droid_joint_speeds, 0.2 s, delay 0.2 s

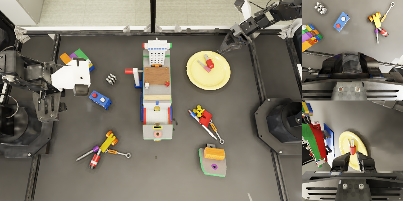R joints -80 17 29 50 63 -41, 299 -271 57, -23 68 -70, 23 -66 -71, 18. L joints 12 -27 38 0 79 1, 46 263 182, 0 0 -100, -98 -19 0, 39. Camera -119 9 684, 32 0 -95, -1 -100 -1

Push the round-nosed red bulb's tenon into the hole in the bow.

[0.26, 0.18, -0.02, 0.11, -0.22, -0.01, 0.73, 0.00, 0.01, -0.03, 0.00, 0.01, 0.00, 0.40]
